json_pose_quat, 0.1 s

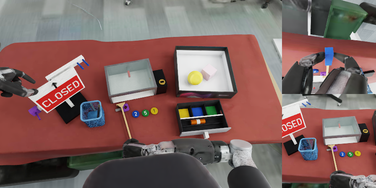R 238 3 21, 46 16 -87, -19 98 8, 18, tips 19 18 141, 20 61 144, 4 36 88, -12 31 84, -31 31 83. L 438 285 266, 14 -64 -75, 92 37 -14, 32, tips 14 16 141, 13 72 146, 15 37 84, 30 31 80, 47 27 75. Camera 98 -6 766, 46 -7 -89, -16 -99 -1
{"right": {"position": [0.238, 0.003, 0.021], "rotation": [0.243, -0.085, 0.964, 0.063], "gripper": 0.018, "thumb": [0.019, 0.018, 0.141], "index": [0.020, 0.061, 0.144], "middle": [0.004, 0.036, 0.088], "ring": [-0.012, 0.031, 0.084], "little": [-0.031, 0.031, 0.083]}, "left": {"position": [0.438, 0.285, 0.266], "rotation": [0.250, 0.505, 0.788, -0.248], "gripper": 0.032, "thumb": [0.014, 0.016, 0.141], "index": [0.013, 0.072, 0.146], "middle": [0.015, 0.037, 0.084], "ring": [0.030, 0.031, 0.080], "little": [0.047, 0.027, 0.075]}}

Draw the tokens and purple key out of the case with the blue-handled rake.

{"right": {"position": [0.226, -0.002, 0.020], "rotation": [0.242, -0.093, 0.964, 0.064], "gripper": 0.000}, "left": {"gripper": 0.035, "thumb": [0.014, 0.016, 0.140], "index": [0.013, 0.071, 0.146]}}
